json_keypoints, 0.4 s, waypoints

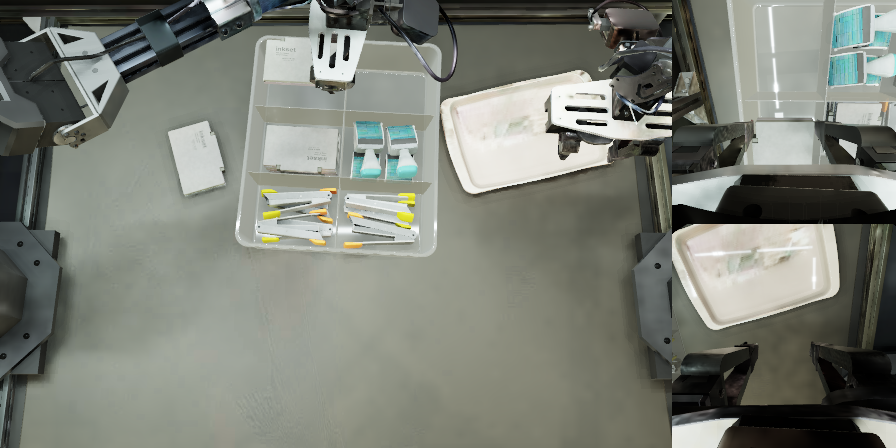R 163 -286 127, 0 -1 -100, -6 -100 1, 49. L 299 16 96, 1 0 -100, -100 5 -1, 60. Camera -120 -1 850, 26 2 -97, 1 -100 -1
{"right": {"points": [162.9, -285.5, 247.3, 164.9, -251.8, 127.1, 161.1, -320.5, 127.5]}, "left": {"points": [297.5, 16.6, 216.2, 259.1, 18.1, 95.7, 338.5, 13.9, 96.6]}}

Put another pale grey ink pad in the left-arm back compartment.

{"right": {"points": [162.7, -285.7, 247.3, 164.8, -251.3, 127.1, 160.9, -321.4, 127.5]}, "left": {"points": [298.1, 27.8, 210.7, 271.3, 20.6, 90.7, 326.9, 17.8, 91.3]}}
